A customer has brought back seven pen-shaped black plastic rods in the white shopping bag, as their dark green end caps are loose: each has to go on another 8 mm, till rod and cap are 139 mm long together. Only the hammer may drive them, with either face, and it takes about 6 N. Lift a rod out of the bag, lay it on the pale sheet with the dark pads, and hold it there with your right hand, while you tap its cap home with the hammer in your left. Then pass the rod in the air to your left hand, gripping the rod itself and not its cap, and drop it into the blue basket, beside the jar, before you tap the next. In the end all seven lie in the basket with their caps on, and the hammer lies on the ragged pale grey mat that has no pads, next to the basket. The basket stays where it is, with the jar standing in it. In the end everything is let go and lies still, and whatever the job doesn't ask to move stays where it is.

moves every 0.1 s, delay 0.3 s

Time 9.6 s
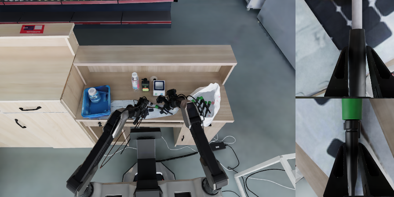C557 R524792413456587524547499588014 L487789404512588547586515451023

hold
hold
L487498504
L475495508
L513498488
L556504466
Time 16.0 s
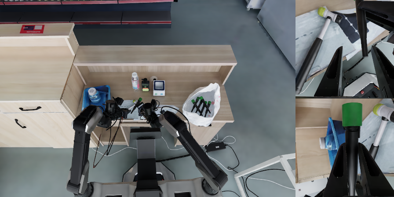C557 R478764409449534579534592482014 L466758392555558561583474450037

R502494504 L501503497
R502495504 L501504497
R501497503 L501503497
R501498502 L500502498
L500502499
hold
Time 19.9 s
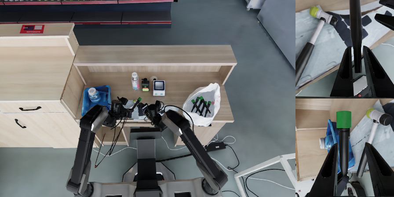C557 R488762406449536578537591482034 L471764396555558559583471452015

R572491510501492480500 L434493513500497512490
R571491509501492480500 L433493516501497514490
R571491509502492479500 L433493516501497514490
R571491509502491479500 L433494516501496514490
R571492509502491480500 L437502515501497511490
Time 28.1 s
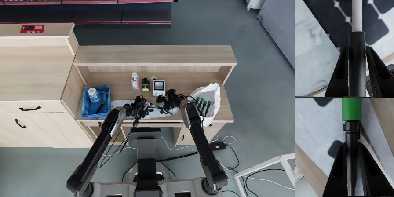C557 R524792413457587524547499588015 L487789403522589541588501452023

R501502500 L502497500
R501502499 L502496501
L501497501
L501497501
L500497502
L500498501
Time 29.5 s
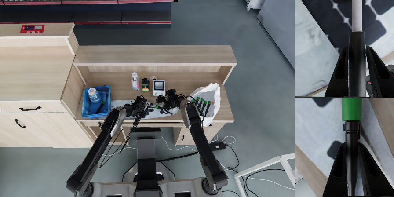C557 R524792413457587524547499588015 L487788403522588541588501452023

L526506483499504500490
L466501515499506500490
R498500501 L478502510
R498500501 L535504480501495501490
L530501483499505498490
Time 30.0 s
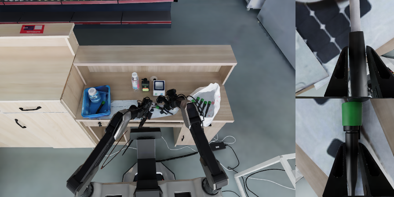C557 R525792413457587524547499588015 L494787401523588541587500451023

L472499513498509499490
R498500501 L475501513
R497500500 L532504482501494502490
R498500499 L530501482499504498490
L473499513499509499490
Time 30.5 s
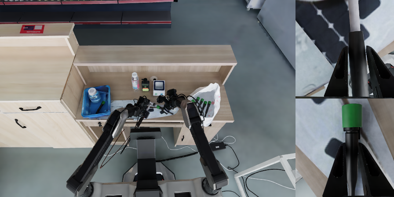C557 R525792414457587524548499588015 L493787401526588540586498448023

L436498535
L456498525501494502490
hold
L513501492499504499490
L504501497
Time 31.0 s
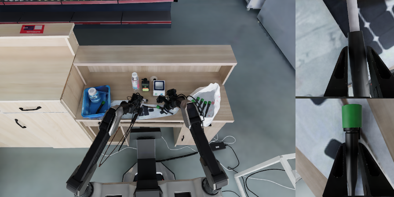C557 R525792414457587524547499588015 L479786409520588543590501456024

L499501500
L498502500
hold
hold
hold
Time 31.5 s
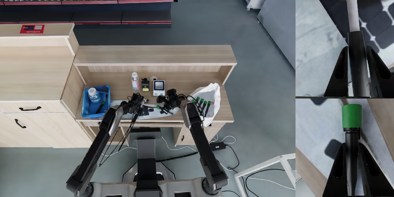C557 R525792414457587525547498588015 L482786407521588542589500454023

hold
L538504478
L576507456
L531502482499503499490
L461496521499505499490
L436493539
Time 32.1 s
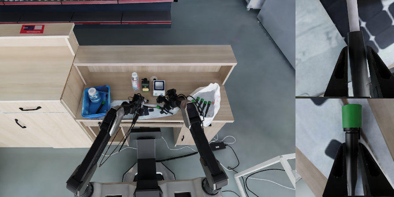C557 R525792414457587525547498588015 L487787405519588543590502456023

L460493525502493501490
L503496499
L516497493500503499490
L506497498
L500498501
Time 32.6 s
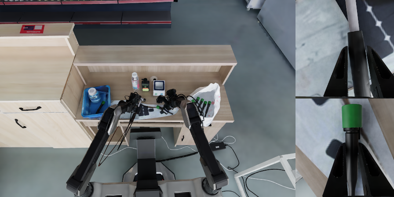C557 R525792414457587524547499588015 L478787409520589542589501455024

hold
hold
L495495501
L490491501501501499490
R501495501 L477489502502508499490
R500491501 L467489503502514498490
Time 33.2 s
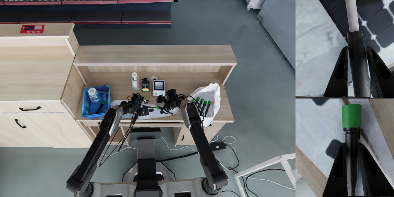C557 R525792414457587524547499588015 L481787407521589541588500453024

R499480500500501502490 L455495503502519497490
R498470501500502503490 L451501503503524497490
R494466503499508508490 L454511501502519498490
R489464506500513512490 L461516501501514498490
R487468504499515514490 L475520499500508498490
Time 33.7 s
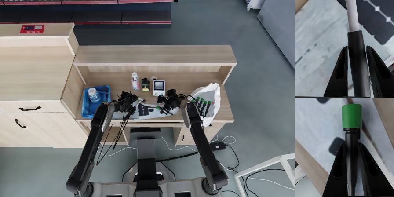C557 R525792412457588522548502588015 L469783408535586538573500431024

R484471502497517516490 L485524498
R483472502498517517490 L496519497
R484472501498517517490 L500513497
R484473500498517517490 L502506498500502500522
R484472500498517517490 L502505498500502500522
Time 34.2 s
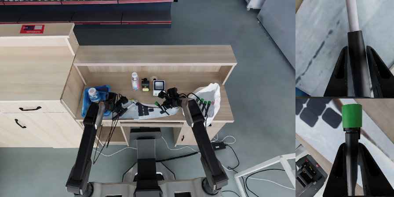C557 R519781413445578529568522570015 L454790408543584533560501420024

R483473500498516516490 L502505498499501500517
R483473500498516516490 L501506496
R482474500498517517490 L498500494
R482476499498518516490 L496494491
R477481499498517516490 L493478487498499499500
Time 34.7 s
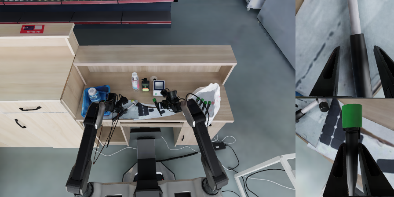C557 R512773412436565541576546546015 L454790409543583534559502420044

R471484499498517516490 L491464487499498498500
R466490498497517516490 L499460483500492492500
R462494496497516517490 L509462479501486487500
R461499495496516516490 L518469469499482483493
R461500496496516516490 L526472465498481481493
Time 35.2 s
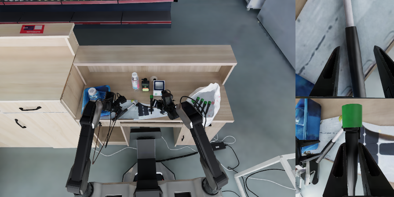C557 R502763413436547561567574512015 L453780406545582535561501421044

R462497497498515516490 L528474464499483482495
R463496498498515515490 L527475467500483483500
R472497498498511511490 L519483474499488487500
R479496497499506507490 L514491479498493491500
R490496499500503503490 L506499489498495496500
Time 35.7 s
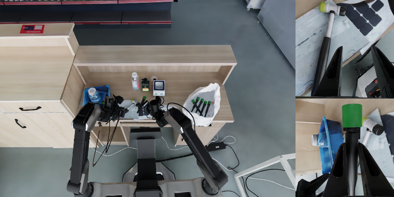C557 R486764412446537576542590487015 L462761395554564555580481444037

R497494502 L502503494
R500494503 L501504496
R501493503 L500504497
R501493502 L500504497
R500493502 L500504497
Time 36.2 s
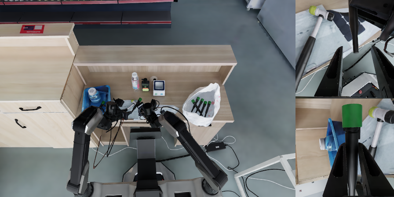C557 R478764410449535579533592481015 L467757390555558561583473451037

R500495502 L501504498
R500497501 L501503499
R500497501 L500502499
R500498501
hold
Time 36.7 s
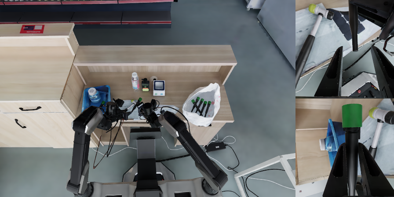C557 R478764410449534579533592481015 L467757389554558561583472452037

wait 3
L502503502
L504505504
L508511509
L512513513
L512514513
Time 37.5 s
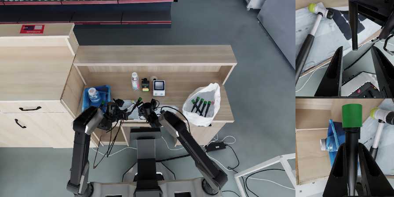C557 R478764410449534579533593481015 L467758389554558560583472452037

L511512511
L508508509
L506505506
L504502503500500500463
L502500502500501500463
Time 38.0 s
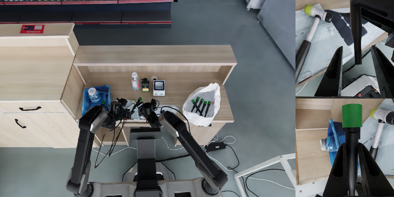C557 R478764410449534579533593481015 L472763394554558560583472452037

L501499501500501500478
L500500501500500500486
L501500501500500500486
L501500501500500500486
hold
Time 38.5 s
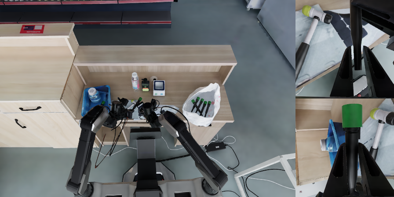C557 R478763411450534579533593481015 L473764395554559560583472452015

hold
R500500499500500500521
R500500499500500500521
R500500500500500500515
hold
hold
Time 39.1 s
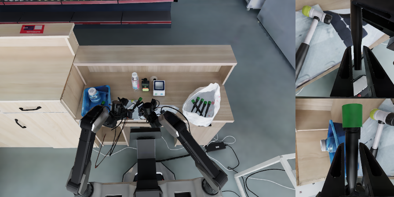C557 R479763411450534580533593481025 L473764396554559560583472452015

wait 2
R505498497
R511496494
R524491490500499499500 L493498500
R536487488500499498500 L487497500
R550486493500496491500 L470494503500499502490
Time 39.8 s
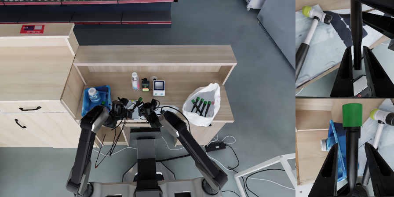C557 R479763410450534580533593481034 L473764396554559560583472452015

R557486499501492485500 L456490506500497503490
R566487506501490481500 L445489515500490509490
R570489509500489479500 L441491520499484514490
R571490511500490478500 L441491525498481517490
R570490511501489477500 L441489529499480518490
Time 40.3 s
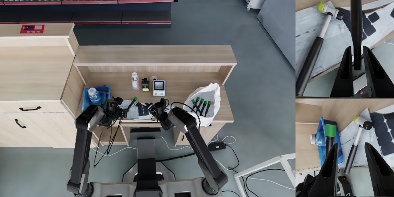C557 R498761406447542574550586487034 L461763397550562561586473457015

R569490510500489477500 L443495528500484515490
R569491510500489478500 L446503523499488512490
R569489511501489478500 L448517516499493508490
R570491510501489478500 L451528510499497504490
R568496509500490479500 L460533506
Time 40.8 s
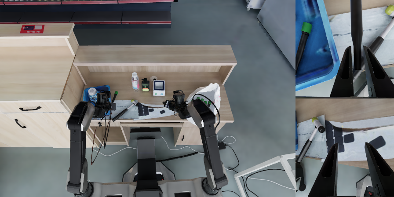C557 R530761409453564561583556505034 L433761407512573568599495487015

R568501509500491481500 L468533505
R566512508500492483500 L483523503
R566520508500494486500 L492516501
R563529504498495488500 L498507501501502501531
R561531503497495488500 L498501501501502501531
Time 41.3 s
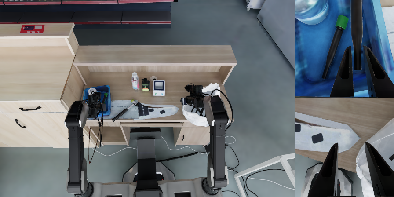C557 R562759414468577555594520527034 L414774411505574567600500493015

R546524502498497491500 L498499500500501501524
R532517502499499495500 L498499500500501501505
R515510500 L498499501
R505504500 L498499500
R501502499
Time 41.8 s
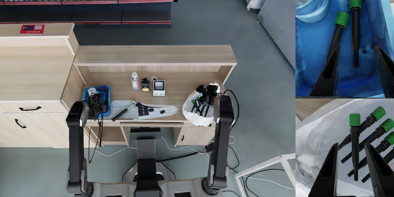C557 R589768417479583552593501536034 L413777411505574567600499493044

hold
hold
hold
R499505500 L503494498
R499509501498499500500 L506488497
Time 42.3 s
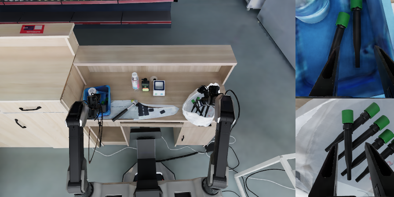C557 R591770417480583552593499536034 L413776411505574567600500492044

R499519502497499499500 L514476496501503501500
R499526503497500499500 L520470495500506502500
R497531501497500499500 L525474496500515504500
R497532501496500499500 L525481498500521505500
R497527502 L524488499499524506500
R498522502 L524492499498526507500
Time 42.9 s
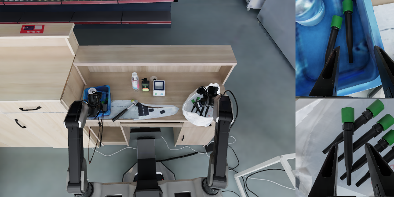C557 R591776418480585550593500537034 L418768409508575566599503484044

R499519501 L526493501499526506500
R499516502 L526493502499526506500
R499511501 L532503499499520505500
R499508501 L539511498499515503500
R500504501500500499467 L549523494498509501500
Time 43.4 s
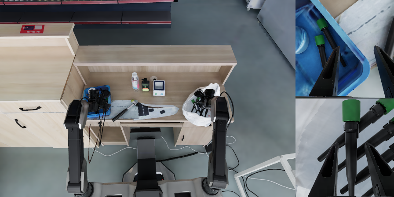C557 R590787419481586547593500538034 L429763408527579556581513443044

R500502501500500499467 L553530493499503500500
R500500501500500500481 L543527493
R499500501500500500487 L531520493
R500500500500500500487 L514510497
R500500500500500500487 L505503499
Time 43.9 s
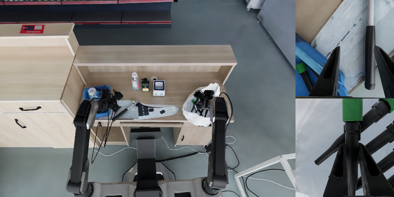C557 R590789419481586547593500538014 L448770408533580550568516428044

hold
hold
hold
hold
hold
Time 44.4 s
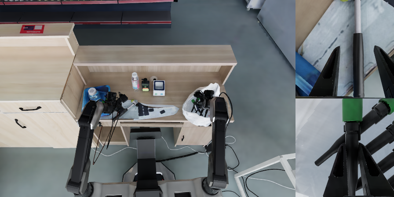C557 R590789420481586547593500538014 L453773407534581549567516428044

hold
hold
hold
hold
R500497500 L500505500
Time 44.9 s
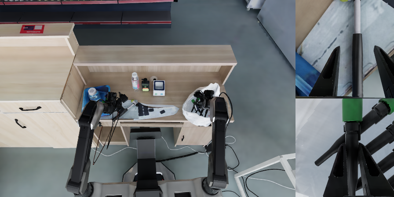C557 R590789420481586547593500538014 L454774407533581549568515429044

R500493500 L500510500
R498484500 L500522500
R497476500 L500532499
R491465502 L499534498
R486460502502499500490 L499531499
R475457502502494500490 L498522501
R468459500502491500490 L498518502
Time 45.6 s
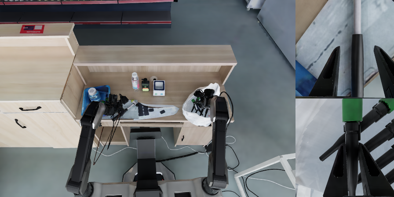C557 R589786419481587545593501538014 L454780408533580550568516429044

R459466500503487500490 L498511503
R454472500503484501490 L498507503
R448484499502481502490 L498503502500500500460
R446493499502480501490 L498500503500500500460
R445499498501479501490 L498500502500500500470
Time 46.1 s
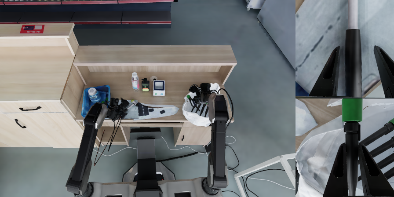C557 R576769418475586544587500550014 L454791407533581548568515428044

R444502496501479501490 L499500501500500500478
R447510496501482501490 L499500501500500500478
R449516496500484501490 L499500501500500500478
R454527496499487501490 L499496501
R459536496499491501490 L499492501
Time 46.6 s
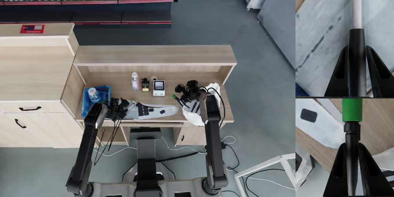C557 R553765416461584537567499574014 L454791407533581549568515429023

R463544495499493501490 L511486500499496501490
R465545494499494500490 L523480499498492502490
R474542495499495500490 L547478499498488503490
R481538496499496500490 L565478500498486503490
R491530498 L569482500499488502490
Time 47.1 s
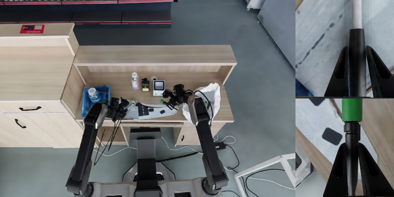C557 R531778415453583529551499586014 L454790407529583548572514432023

R498523499 L564488499499489502490
R500515500 L546498496499493501490
R501509501 L535504496501498500490
R501504501 L520504497
R501503500 L513501499
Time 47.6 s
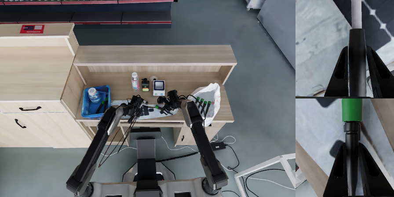C557 R524792413452584525547500588014 L480786405512588546585514450023

R501502500 L508497500
R501502500 L505496501
R501503499 L504496501
R501503499 L504496501
R501502500 L504496501
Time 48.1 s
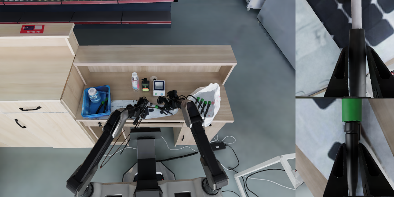C557 R524793413451583526547500588014 L486789403511588546586514451023

L504496501
R501502499 L503496501
R501502499 L502496501
L501496502
L501497502
L500497502
L501497501
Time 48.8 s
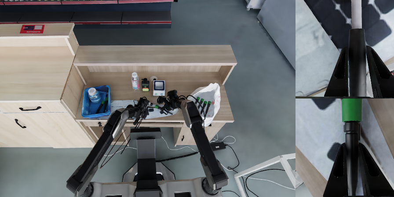C557 R523793414451583526547499588014 L487789403511588546586515451023

L500498501
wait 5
L488497505
L475494511
L513497490
L556502468
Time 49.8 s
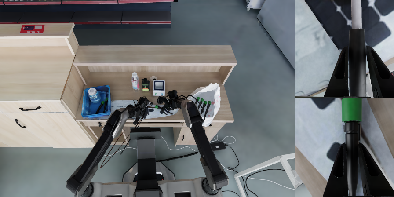C557 R524793414451583527547499588014 L487788404512588547586514451023

L527502484499504499490
L467499517499506499490
L478502510
R498499499 L535502480501495502490
R498500499 L529500483499504499490
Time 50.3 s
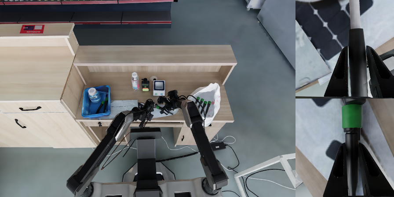C557 R525793414452583526547499588014 L494787400514587547586513450023

R498500499 L472498514499508499490
R497499500 L475502512
R498500499 L533503481501494502490
L530501483499505498490
L473498514499509498490
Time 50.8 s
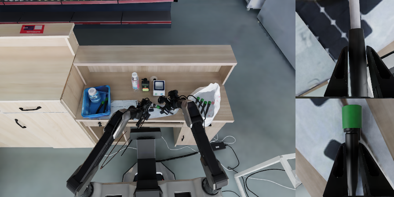C557 R525793414452583527547499588014 L492787400515588545584512448023

L437499533
L458498523501494502490
hold
L512500493499504500490
L504500498
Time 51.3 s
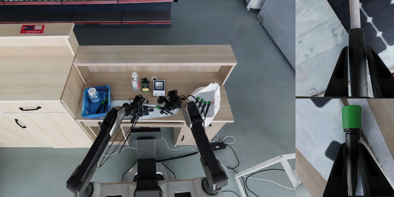C557 R524793414452583527547499588015 L479787407510587548588515455023

hold
L498501501
L498502500
L499502499
hold
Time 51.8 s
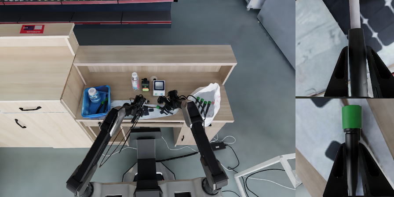C557 R524793414452583527547499588015 L482786406512587547587514453023

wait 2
L496497500500501500490
L491493501
R500495500 L477488504502507498490
R500490500 L466485507504512497490
R499480501500502501490 L453491507505516496490
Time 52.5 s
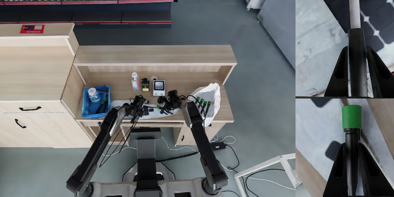C557 R524793414452583527547499588015 L480787405511588546586514451023

R497470502500503503490 L449499506505521495490
R492465504500508508490 L453509504504517496490
R488463506500513512490 L459515503502511498490
R485468504499515515490 L476517503501506499490
R483471503498516517490 L487520501
